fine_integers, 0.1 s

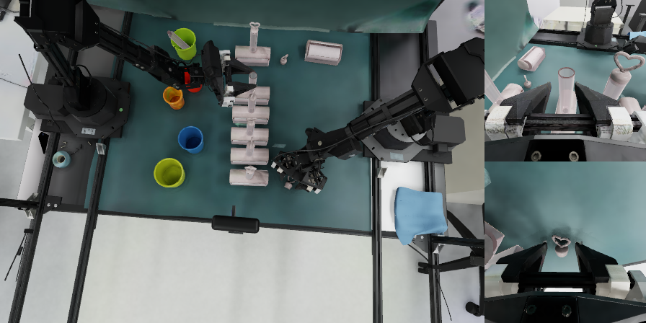R -187 -153 18, -23 12 -97, -45 -89 -1, 43. L 83 -13 127, 17 -97 -19, -98 -18 0, 36. Camera -315 -9 901, 20 1 -98, 8 -100 1
-18677,-15302,1779,-29681,7107,3852,4277,8314,-1298,12740,14961,-12455,12246,3562

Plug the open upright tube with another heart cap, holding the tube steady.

-18913,-15291,1781,-29716,6981,3861,4368,7822,-1383,12760,14797,-12572,12124,3618
